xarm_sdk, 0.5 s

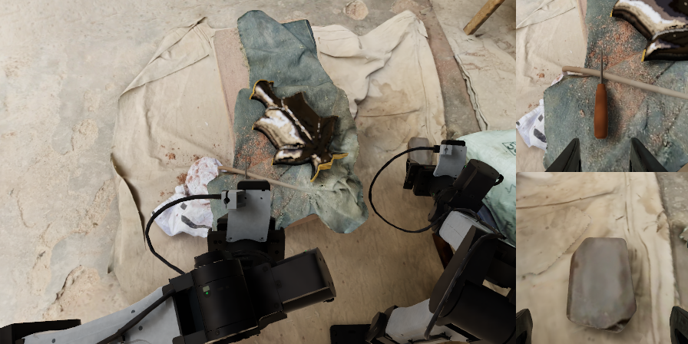R 382 -396 63, 81 -6 -58, -8 -100 -1, 86. L 191 27 333, 79 1 -61, -1 -100 -2, 32. Camera 21 8 903, 39 0 -92, -3 -100 -1
right.set_servo_cartesian([381.9, -395.8, 62.8, -179.3, -54.7, -5.5])
right.set_gripper_position(745)
left.set_servo_cartesian([191.3, 27.2, 333.5, -177.7, -52.3, -2.2])
left.set_gripper_position(279)

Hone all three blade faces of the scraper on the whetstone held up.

right.set_servo_cartesian([385.3, -394.3, 64.9, -178.9, -55.8, -4.3])
right.set_gripper_position(749)
left.set_servo_cartesian([191.2, 28.2, 334.5, -178.4, -52.3, -1.8])
left.set_gripper_position(274)
